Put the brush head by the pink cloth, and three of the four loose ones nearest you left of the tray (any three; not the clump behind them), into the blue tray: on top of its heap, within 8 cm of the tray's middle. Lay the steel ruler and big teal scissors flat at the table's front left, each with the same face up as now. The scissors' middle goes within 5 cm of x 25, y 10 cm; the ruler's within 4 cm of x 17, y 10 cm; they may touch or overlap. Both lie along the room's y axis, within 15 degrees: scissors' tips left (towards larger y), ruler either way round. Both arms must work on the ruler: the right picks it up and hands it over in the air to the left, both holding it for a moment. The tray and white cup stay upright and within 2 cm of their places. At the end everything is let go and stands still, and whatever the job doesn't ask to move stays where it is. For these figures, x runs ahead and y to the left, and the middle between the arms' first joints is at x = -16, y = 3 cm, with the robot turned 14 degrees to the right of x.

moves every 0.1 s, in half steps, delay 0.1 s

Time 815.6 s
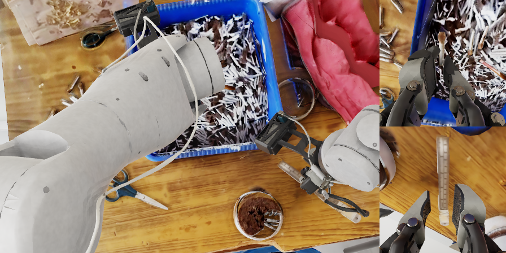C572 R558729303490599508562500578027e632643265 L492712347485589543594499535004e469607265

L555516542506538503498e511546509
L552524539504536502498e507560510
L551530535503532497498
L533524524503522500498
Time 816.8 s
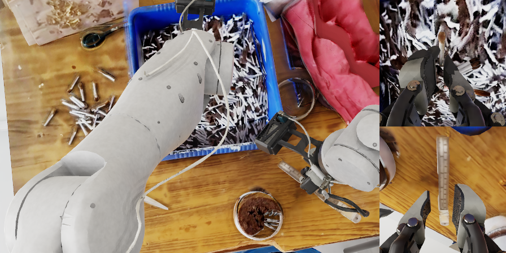C572 R558729303490599508562500578027e632643265 L509723360504587549600500493004e476629266

L504514504501504501498
L504512504
L503508503
Le492508500
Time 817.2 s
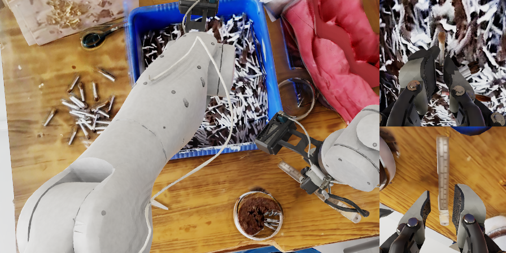C572 R558729303490599508562500578027e632643265 L510726360504587550600500491004e477633266

Le489504502
hold
hold
L496500501
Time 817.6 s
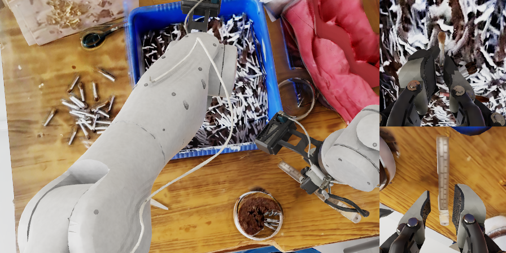C572 R558729303490599508562500578027e632643265 L511726360505587550600500490004e477634266

hold
L497500500500502500514
L500500500500502500511
L500498500501500499507
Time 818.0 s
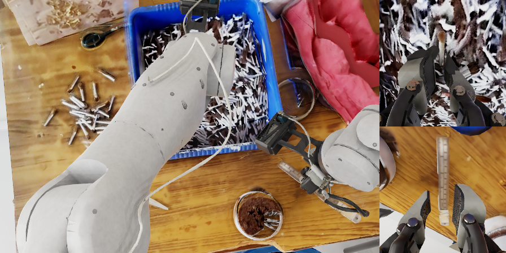C572 R558729303490599508562500578027e632643265 L510726360505587550599501490009e476634266

hold
hold
hold
L496454490497492500500
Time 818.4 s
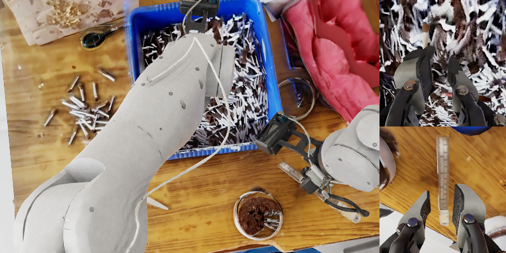C572 R558729303490599508562500578027e632643265 L510726360505586550600500490013e475632266

L494410481497486500500
L491392473499476499500
L488408457497466500500
L491432446494464500500e458446498
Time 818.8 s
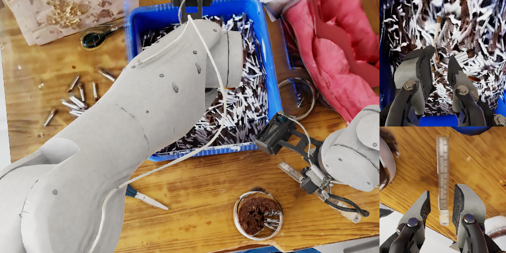C572 R558729303490599508562500578027e632643265 L507711356497588548600500506013e470619267

L491444449494464497500e460464498
L501470469496480496500
L505488490
hold
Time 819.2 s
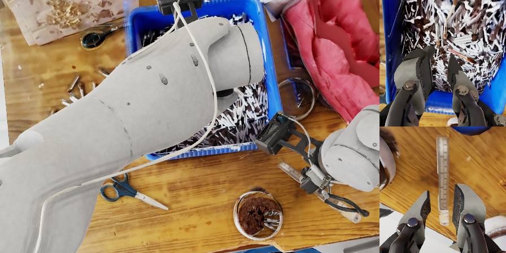C572 R558729303490599508562500578027e632643265 L505702348489589544597500525013e465611267

hold
hold
L480504475497490500540
L459508453493480498540
L453510446490478495540
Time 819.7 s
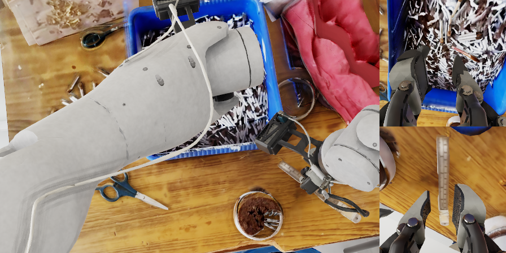C572 R558729303490599508562500578027e632643265 L503703345486590542595501530035e463611266

L455510446492476494540
L456514443492476494528e469470490
L451512447492478497514
L447512451492476497500
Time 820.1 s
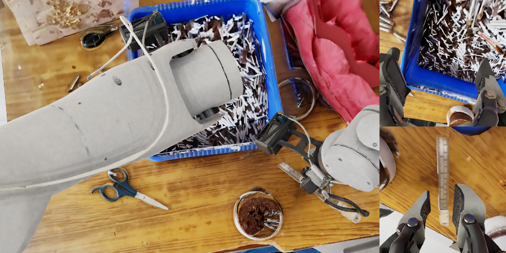C572 R558729303490599508562500578027e632643265 L494705333483593534589499546083e454607265

L450516446490474495500e465480489
L454516447493476495500
L451516450493476495500
L451520447492476494500
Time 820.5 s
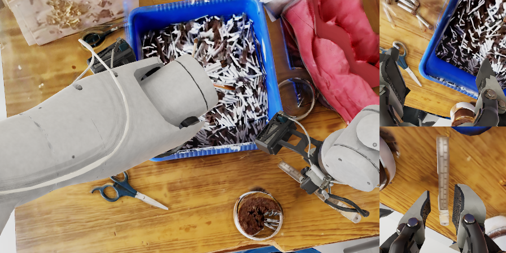C572 R558729303490599508562500578027e632643265 L485708323481595525579500561084e447604263

L455518449493476495500e485468487
L457522447495476494500e493464487
L450522451494476497500
L452526451493476495500
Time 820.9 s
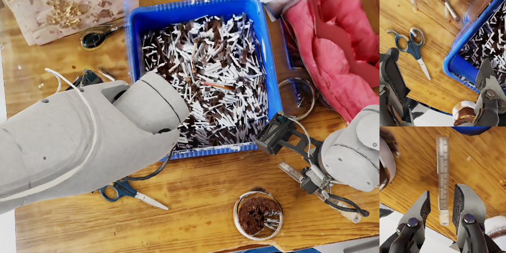C572 R558729303490599508562500578027e632643265 L476713313482597517568499574084e442600261

L459534453493476493500
L464540452493476493500e482500492
L465542453493478493500e487502495
L476524471496488498500
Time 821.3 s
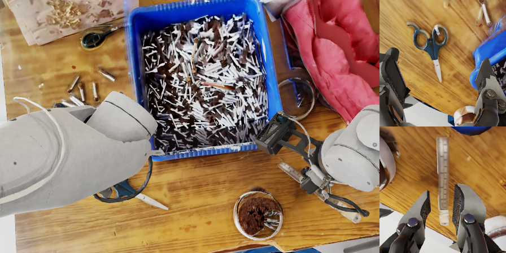C572 R558729303490599508562500578027e632643265 L469720304485598510554499584084e437601259

L491526487499492499500
L502532493499492499500
L499536490497492497500
L500530494
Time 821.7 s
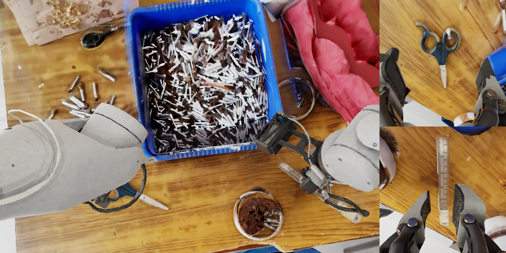C572 R558729303490599508562500578027e632643265 L467725301486599508548499588084e437603260

L500524494499496499500
L500518494
L502516496500496500500
L499516496
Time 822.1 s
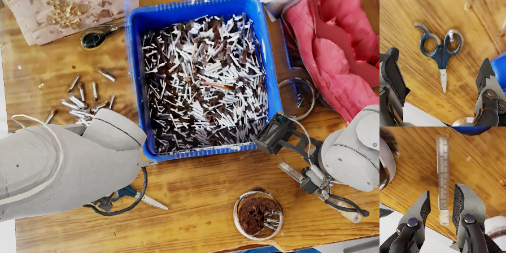C572 R558729303490599508562500578027e632643265 L468729300487599507546499589084e437606261

L499516496497496500500
L499516496
L500512497
L500506497
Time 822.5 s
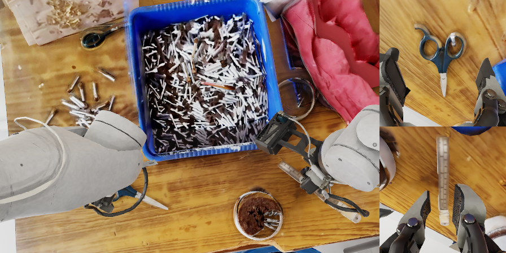C572 R558729303490599508562500578027e632643265 L467732300487599506544500590084e438608261

hold
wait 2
L500516500501498501500
L500526500503496503500
L500530497501494504500
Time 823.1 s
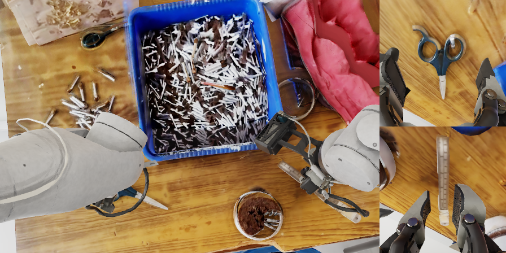C572 R558729303490599508562500578027e632643265 L467734300487599507543499590084e438609262

L500524497501496504500
L500516497
L500514497
L500514500
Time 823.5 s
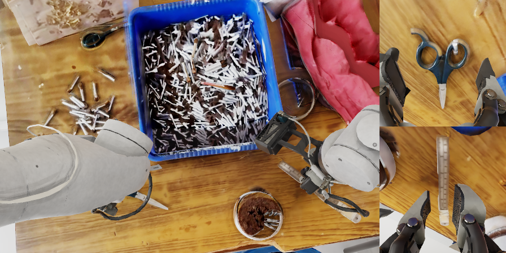C572 R558729303490599508562500578027e632643265 L468738300485599507541500591084e440613263

L499516499
L499512499
L499510499
L500508500
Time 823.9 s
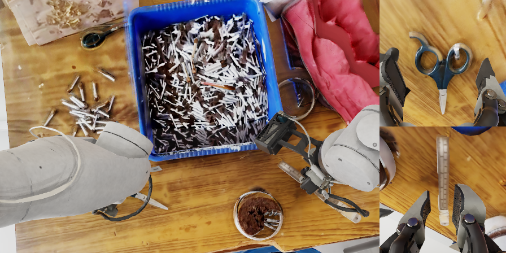C572 R558729303490599508562500578027e632643265 L467740300484598507541500591084e440615264

L500506500
hold
hold
hold
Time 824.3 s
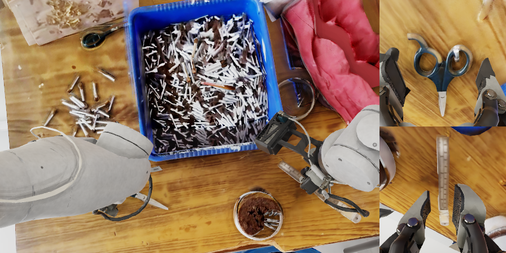C572 R558729303490599508562500578027e632643265 L467741300484598507541500591084e441615264

hold
L500500500500498500460
L500500500500498500460
L500498500500500500460
L500500500500500500460
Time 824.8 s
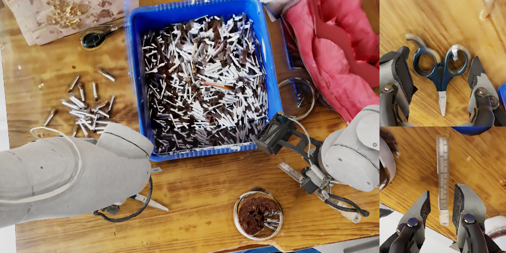C572 R558729303490599508562500578027e632643265 L467741299484598507541500591065e440615264

L500500500500500500460
L500500500500500500460
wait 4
L500478492495512491490
L503458483491524481490
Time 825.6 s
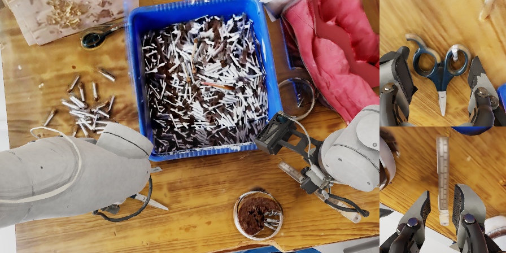C572 R558729303490599508562500578027e632643265 L468741299486599506543500590064e440614263

L498454480489526480490
L498464474488526481490
L498480483492550488490
L496492496499572496490
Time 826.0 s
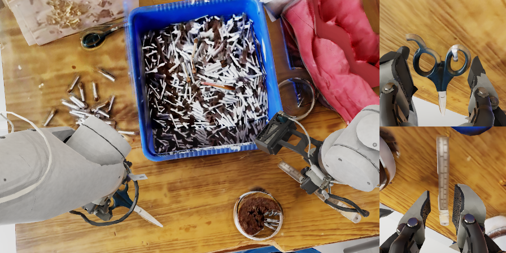C572 R558729303490599508562500578027e632643265 L468734294499600500563500578064e433608260

L497498500500578500490
L499500499500580503490
L496498501500580503490
L496498501500580503490e515490502
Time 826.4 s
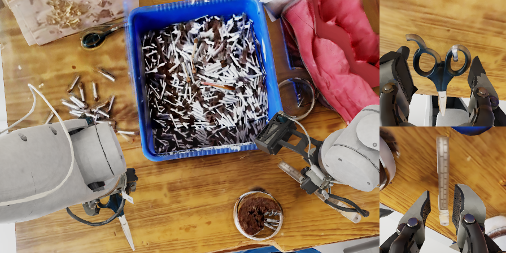C572 R558729303490599508562500578027e632643265 L469733294501600500595499531064e436605260

L494498503501580501490e510494502
L501498501501580499490
L494498500500580503490
L494498500500580503490
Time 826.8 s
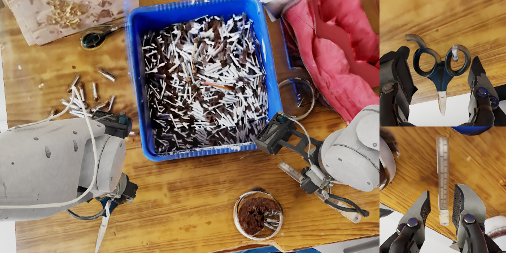C572 R558729303490599508562500578027e632643265 L468733294501600500596499472064e440603261

L496500501500580503490e510496502
L494498503501580501490e503500500
L508500503505556493490
L513502505507534490490
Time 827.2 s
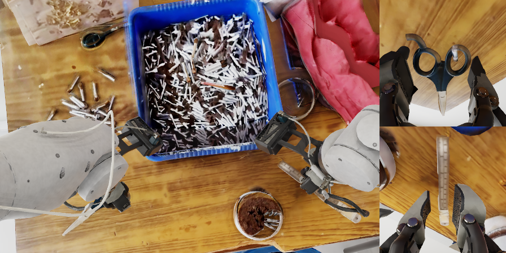C572 R558729303490599508562500578027e632643265 L468733294501600501566500425064e443602261

L515508505508528488490
L514514506509528486490
L508520503506520489490
L504522499502514493490
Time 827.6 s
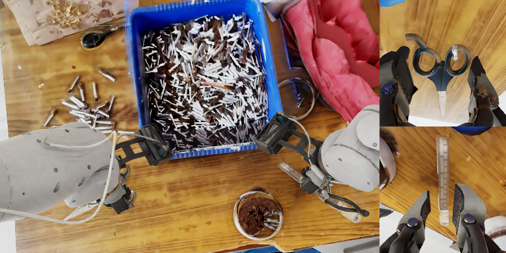C572 R558729303490599508562500578027e632643265 L472735296510599506548500412064e442603261

L503520500503510494490
L503516500503508494490e487518501
L503514500502508496490
L504510502502506496490
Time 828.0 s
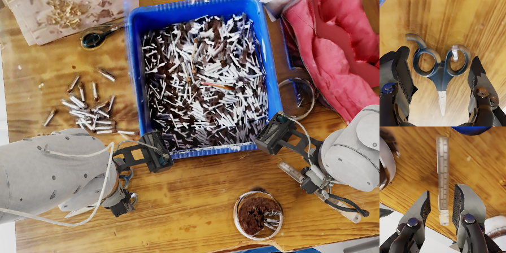C572 R558729303490599508562500578027e632643265 L472739296514599507541500409064e441606262

L504510502
L501512499
L500508500
hold
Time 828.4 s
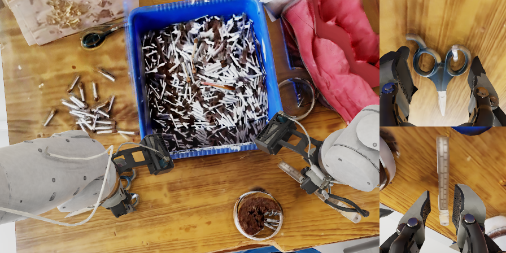C572 R558729303490599508562500578027e632643265 L473740296516598507539500408064e440608262

hold
hold
hold
L500500500500500500517
L500500500500500500517
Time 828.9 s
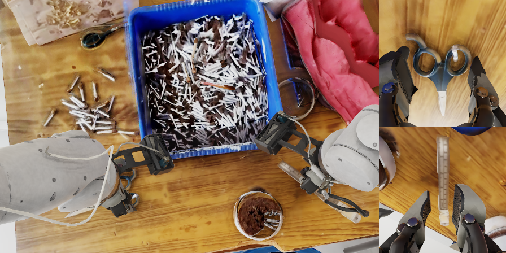C572 R558729303490599508562500578027e632643265 L473741296516598507539500408065e440608262

L500500500500500500515
hold
hold
hold
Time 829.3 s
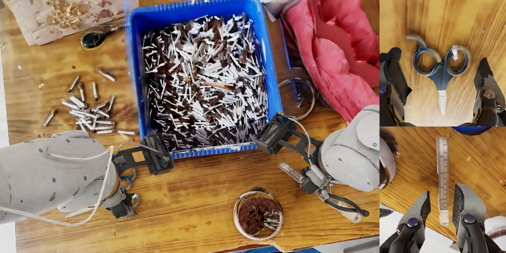C572 R558729303490599508562500578027e632643265 L473741296516598507539500408080e440607262

hold
L503470497
L505442493500496500500
L506430497
L509428495501494499500
L513426491501492499500e473450468
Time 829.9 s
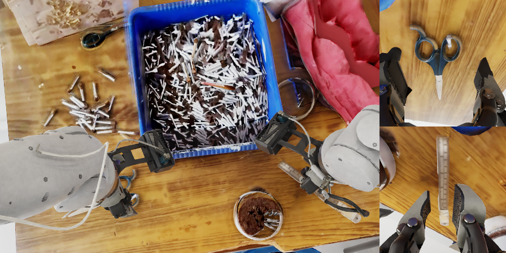C572 R558729303490599508562500578027e632643265 L474731295515599507541500409080e439600259

L513430491501492499500e470456468
L518430487500490497500
L518428484501488499500
L519432485501488499500
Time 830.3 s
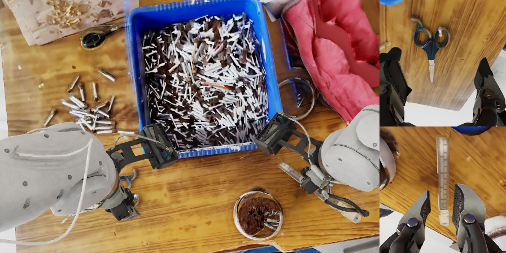C572 R558729303490599508562500578027e632643265 L476717292515598508547500412080e435591253

R496526504 L520432484501488499500
R493552507 L521430481501488499500e477466461
R493564504 L521434481501488499500e475472461
R497546500 L523434481501486499500
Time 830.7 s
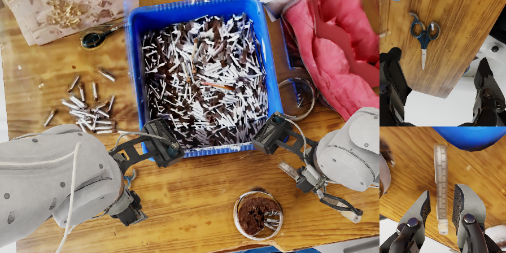C572 R557733304490599508563500578027e630644266 L479706288514598510554500416080e433583247

R499528499 L522434480501486499500
R501518499 L522438482501488499500
R500512497 L513460488501494499500
R501506499 L512468489501496499500e485492481
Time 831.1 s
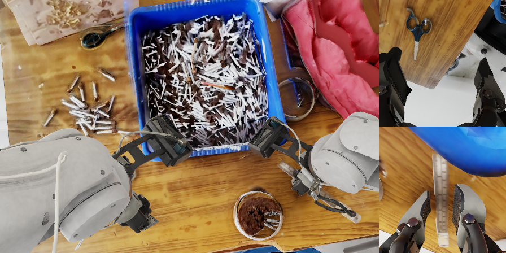C572 R557740304490599508562500578027e628647267 L483693284514598511562500422080e430577239

R500504500 L509468489500492500500e485494481
R500504500 L513468491501494499500
R500504500 L510474493501496499500
R500504500 L507478493
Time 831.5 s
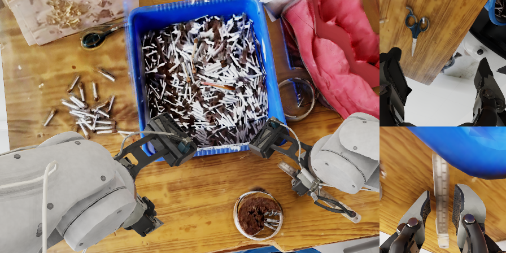C572 R557741304490599508562500578027e628647267 L485688282514598512565500424080e429575236

R501506499 L506482495500496500500
R501506499 L506484495
R501506499 L505486493500496500500
R501506499 L504486496
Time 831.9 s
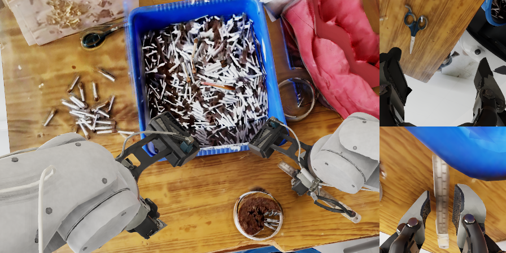C572 R557741304490599508562500578027e628647267 L486685281513598513567500426080e429573234

R501506499 L506484495
R501506499 L503490497
R501506499 L501494499
R501506499
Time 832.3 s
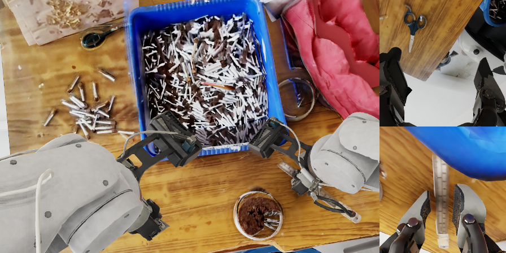C572 R557741304490599508562500578027e628647267 L487683281513598513568501427080e429573233

R501506499
R501506499
R501506499
R501506499
R501506499
R501506499
R501506499
R501506499
R501506499
R501506499
R503506497500500500474
R503506497500500500474
R504506499501500499484
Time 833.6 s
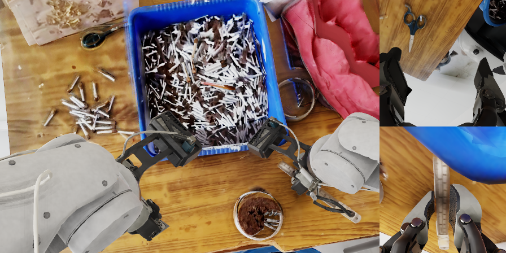C572 R556741304489599508562501578017e628648267 L487682281513598513568500427080e428573233

R504506499501500499485
R504506496500500500485
R504506496
R504506496
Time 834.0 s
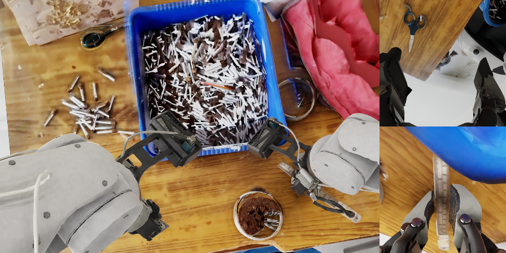C572 R556741304489599509562500578017e628647267 L487682281513598513568500427080e428573233

R504506496
R504506496
R504506496
R504506496
R504506496
R504506496
R504506496
R504506496
R504506496
R504506496
R504506496
R510476496 L500502500500498500462
R514446495497502497490 L500502500500498500462
R513424499 L501500499500500500474
